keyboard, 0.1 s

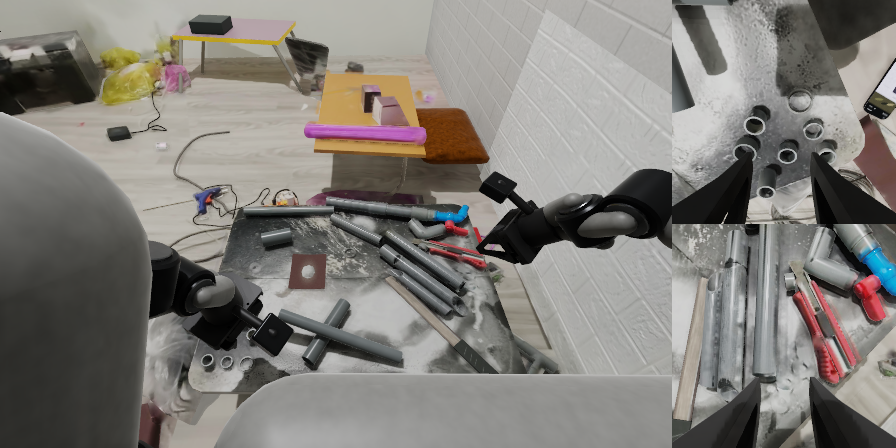R 271 479 390, -40 84 38, 70 1 72, 30. L -167 515 238, 1 100 1, -50 2 -87, 36. Base. Camera 611, -1 73 68, 100 2 0

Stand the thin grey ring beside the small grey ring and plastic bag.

L> a2 r1 w3
